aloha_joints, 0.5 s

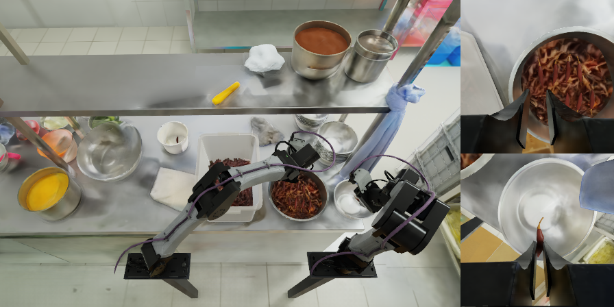R joints -42 86 35 -26 -28 -83, 219 -431 126, 46 22 -86, 65 -74 16, 9. L joints -59 140 117 -40 -23 -37, 321 -153 155, 55 -16 -82, -29 -96 -1, 23. Camera -171 48 1087, 54 1 -84, 0 -100 -2
[-1.035, 2.444, 2.035, -0.691, -0.405, -0.646, 0.26, -0.731, 1.501, 0.611, -0.462, -0.494, -1.440, 0.10]

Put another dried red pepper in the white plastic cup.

[-1.034, 2.544, 2.131, -0.730, -0.365, -0.650, 0.27, -0.731, 1.501, 0.611, -0.462, -0.494, -1.440, 0.07]
